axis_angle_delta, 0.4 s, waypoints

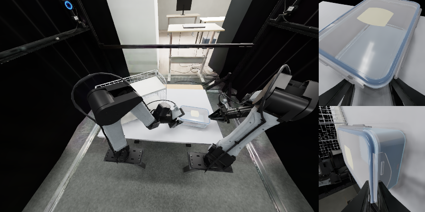R 243 -285 70, 9 84 -53, -8 -53 -85, 14. L 236 -89 39, 34 -79 -51, -92 -38 -2, 50. Camera -90 7 570, 63 7 -77, 8 -100 -3

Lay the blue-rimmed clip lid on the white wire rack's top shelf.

right position: 0.5 1.1 -0.8; rotation: 0.65 -0.63 0.42 0.9; gripper: 1.4
left position: -0.8 -1.2 -1.1; rotation: -0.24 0.88 -0.42 1.8; gripper: 5.0
